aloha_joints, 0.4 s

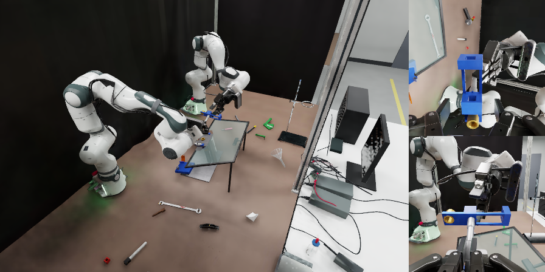R joints 21 -8 -3 -138 93 106 -130, 421 -148 401, -6 99 -13, 100 5 -4, 10. L joints -24 10 -16 -108 -79 123 12, 424 -51 426, -23 -91 -34, 6 -36 93, 64. Camera 954 -1103 1122, -39 70 -60, 88 48 0
[-0.427, 0.180, -0.287, -1.878, -1.381, 2.141, 0.203, 0.73, 0.360, -0.131, -0.053, -2.413, 1.627, 1.850, -2.266, 0.11]

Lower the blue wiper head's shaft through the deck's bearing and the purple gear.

[-0.426, 0.179, -0.287, -1.880, -1.381, 2.140, 0.203, 0.27, 0.360, -0.131, -0.053, -2.413, 1.627, 1.850, -2.265, 0.00]
